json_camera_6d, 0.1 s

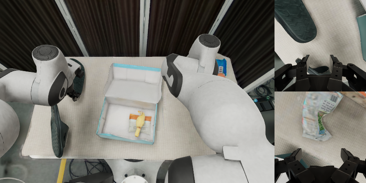R 238 -39 838, 1 39 92, 45 82 -35, 85. L -315 20 774, -15 41 90, 87 49 -8, 44. Camera 903, -1 -39 -92
{"right": {"position": [0.238, -0.039, 0.838], "rotation": [0.895, -0.416, 0.163, 0.447, 0.823, -0.350], "gripper": 0.085}, "left": {"position": [-0.315, 0.020, 0.774], "rotation": [0.471, -0.771, 0.429, 0.869, 0.489, -0.075], "gripper": 0.044}}

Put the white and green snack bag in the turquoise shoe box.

{"right": {"position": [0.282, -0.070, 0.860], "rotation": [0.959, -0.264, 0.102, 0.283, 0.880, -0.381], "gripper": 0.085}, "left": {"position": [-0.315, 0.020, 0.774], "rotation": [0.471, -0.770, 0.430, 0.869, 0.490, -0.075], "gripper": 0.044}}
